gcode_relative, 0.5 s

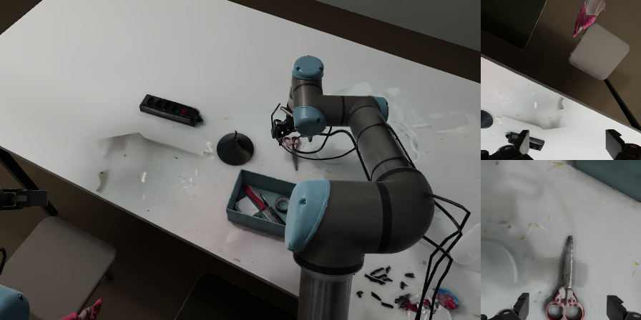R 740 -224 52, 0 1 -100, -11 99 1, 87. L 373 364 414, 47 -1 -88, -1 100 -1, 87. Camera 2 -31 1105, 54 -2 -84, -4 -100 0

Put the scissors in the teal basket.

T1 G91 G1 X-5.7 Y-0.6 Z-23.8 A0.0 B0.1 C-0.4 S45.8
T2 G91 G1 X0.0 Y0.0 Z0.0 A0.0 B0.0 C0.0 S87.6
